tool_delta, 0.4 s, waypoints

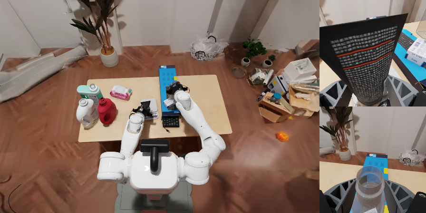R 125 1089 800, -17 47 87, 98 0 19, 38. L -79 1239 700, 23 52 82, 96 1 -27, 41. Camera 1351, 2 87 50, 100 -2 0

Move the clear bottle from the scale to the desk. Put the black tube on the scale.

R497625501483500509462 L509502564512500492459
